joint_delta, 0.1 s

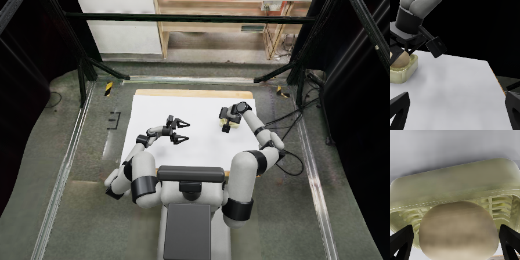R joints -36 33 -39 -79 -76 -41 -58, 545 -194 46, 30 -9 -95, 30 95 0, 79. L joints 6 41 -13 -107 34 0 -74, 397 51 134, 0 -100 -1, -98 0 17, 89. Camera -193 -22 1206, 49 3 -87, 4 -100 -1

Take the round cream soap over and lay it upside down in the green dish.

R497510496484515502488503 L500500500500500500500501
